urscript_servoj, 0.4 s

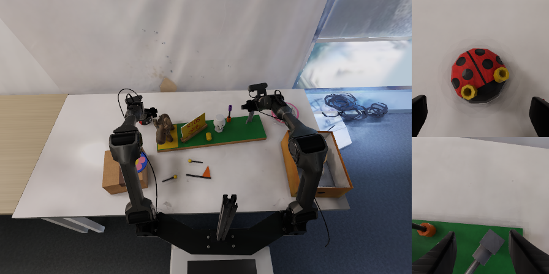R joints 12 114 -91 8 33 -7, 520 -180 161, 60 18 -78, 25 -97 -3, 49. L joints 7 124 -92 5 34 -14, 523 390 72, 47 15 -87, 31 -95 1, 97. Camera -196 46 966, 55 1 -84, 0 -100 -1
servoj([0.2075, 1.9932, -1.5882, 0.1371, 0.5799, -0.1266]) # right
rq_move(128) # right
servoj([0.1143, 2.1556, -1.6092, 0.0955, 0.5899, -0.2426]) # left
rq_move(5) # left

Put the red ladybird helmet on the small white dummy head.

servoj([-0.0160, 2.0420, -1.6078, 0.0558, 0.5713, 0.0034]) # right
rq_move(125) # right
servoj([0.1145, 2.1822, -1.6365, 0.1162, 0.5825, -0.2573]) # left
rq_move(2) # left
